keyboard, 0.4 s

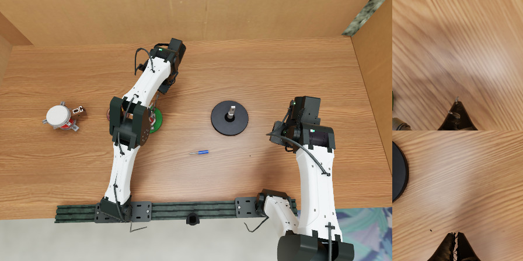R 278 733 228, 9 95 31, 95 1 -30, 0. L -151 840 480, -29 94 19, 49 -2 87, 0. Camera 907, -1 95 32, 100 1 0

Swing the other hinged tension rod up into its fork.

L> f1
